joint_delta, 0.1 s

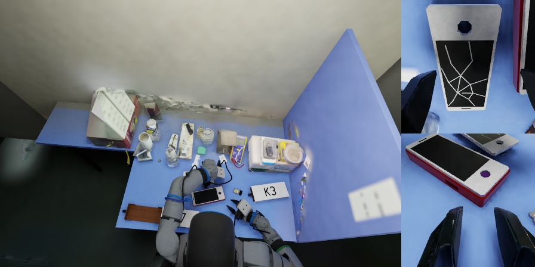R joints 8 -50 29 -12 27 -5 24, 200 -101 38, 52 73 -44, 81 -58 0, 29. L joints -100 13 -114 37 -54 52 -52, 309 34 53, -2 10 -100, -100 -7 1, 80. Camera 6 42 1026, 50 2 -87, 8 -100 2

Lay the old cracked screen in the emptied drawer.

R500500500500500500500501 L499482465550531473456501
